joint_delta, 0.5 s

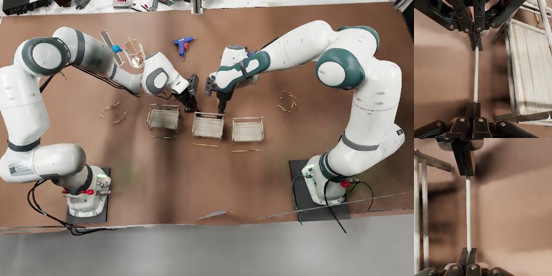R joints 26 34 21 -118 20 136 -51, 291 -77 18, -45 16 -88, 87 -14 -47, 4. L joints 6 52 -52 -123 -6 156 64, 310 29 23, -42 -51 -75, -90 15 41, 3. Camera -224 12 1145, 34 -2 -94, -5 -100 0

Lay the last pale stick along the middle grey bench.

R498496501500501498500515 L500499500500501498499515
